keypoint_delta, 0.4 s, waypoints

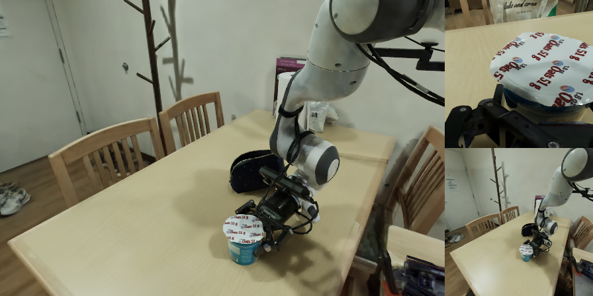R 38 499 469, -75 32 -57, -60 3 80, 87. Camera 538, -1 46 89, 100 2 0

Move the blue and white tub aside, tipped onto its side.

R502504493478509534525502471
